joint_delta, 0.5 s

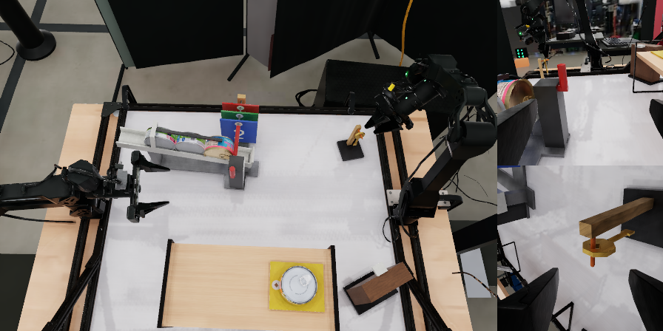R joints -92 100 70 -84 -40 -24, 228 -356 144, -30 66 -69, 10 -70 -71, 50. L joints 6 2 1 -1 3 4, 17 218 193, 6 -100 -3, -100 -6 -7, 80. Camera -303 12 1066, 40 -1 -92, 2 -100 1

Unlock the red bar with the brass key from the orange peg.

R520509484530497509495
